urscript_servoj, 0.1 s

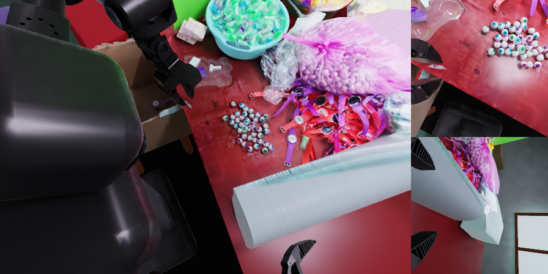R joints 24 -7 -47 -161 -27 61 37, 367 -327 217, 93 27 -26, 27 -96 -2, 94. L joints -59 77 -50 -150 90 85 9, 274 219 82, 21 -19 -96, -92 -36 -13, 25. Camera 153 -173 751, 16 33 -93, 90 -44 0
servoj([0.4244, -0.1285, -0.8177, -2.8099, -0.4731, 1.0706, 0.6482]) # right
rq_move(0) # right
servoj([-1.0226, 1.3393, -0.8758, -2.6258, 1.5786, 1.4900, 0.1512]) # left
rq_move(187) # left

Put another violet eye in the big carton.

servoj([-1.3657, 0.9467, -1.3242, -2.4238, 2.1388, 1.4973, 0.9015]) # left
rq_move(186) # left
